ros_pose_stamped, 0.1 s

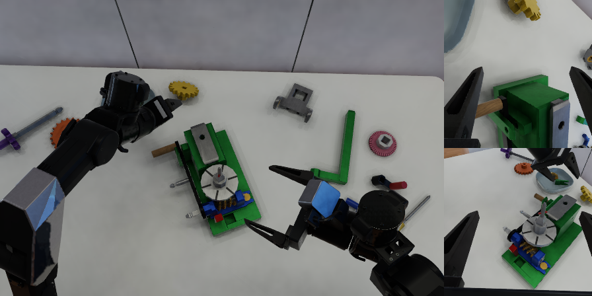R 246 -60 260, 42 88 -23, 90 -43 0, 96. L 463 142 116, 59 -32 -74, 28 -78 56, 84. Camera 71 4 894, 38 1 -93, 3 -100 0
right_pose: {position: {x: 0.2461, y: -0.0603, z: 0.2604}, orientation: {x: -0.665, y: -0.418, z: -0.523, w: 0.332}}
right_gripper: {position: 0.0961}
left_pose: {position: {x: 0.4628, y: 0.1419, z: 0.1161}, orientation: {x: 0.907, y: 0.224, z: 0.263, w: 0.243}}
left_gripper: {position: 0.0836}

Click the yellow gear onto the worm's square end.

right_pose: {position: {x: 0.2460, y: -0.0603, z: 0.2606}, orientation: {x: -0.664, y: -0.418, z: -0.523, w: 0.332}}
right_gripper: {position: 0.0972}
left_pose: {position: {x: 0.4790, y: 0.1408, z: 0.1121}, orientation: {x: 0.911, y: 0.155, z: 0.308, w: 0.226}}
left_gripper: {position: 0.0845}
